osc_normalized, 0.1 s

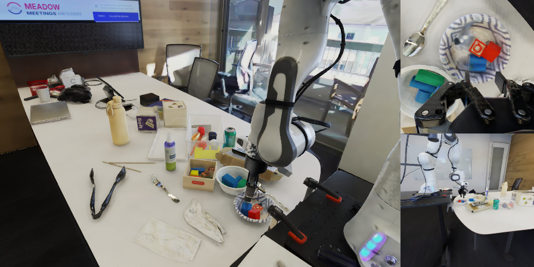R 361 1 90, 5 5 -100, -53 85 1, 49. Camera 12 542 648, 67 -58 -46, -65 -76 2

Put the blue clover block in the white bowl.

[0.000, 0.000, 0.000, 0.000, 0.000, 0.000, -0.11]
